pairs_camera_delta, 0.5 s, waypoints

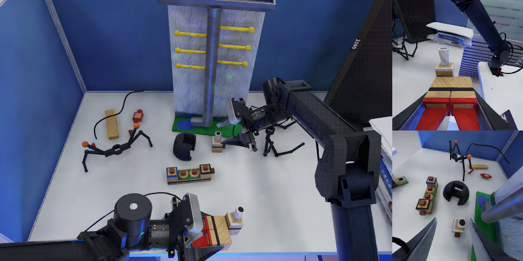R 79 9 783, -86 36 37, -10 -83 56, 57. L 38 218 567, 96 7 29, 17 66 -73, 63. Camera 703, 1 -65 -76

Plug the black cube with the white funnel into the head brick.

R: position x=+25 y=+17 z=+52 rotation rx=-5.6 ry=+2.0 rz=+4.7 | L: position x=+0 y=+0 z=+0 grip=-41
